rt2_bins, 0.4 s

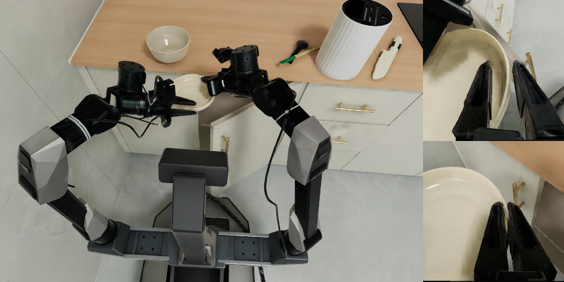R 385 -4 262, 55 72 -43, 72 -67 -19, 8. L 266 27 266, 24 -90 -36, -93 -12 -34, 22. Camera -172 -39 797, 53 1 -85, 5 -100 2

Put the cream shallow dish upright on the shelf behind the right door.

0 128 128 128 129 127 128 255 126 127 125 129 130 126 255
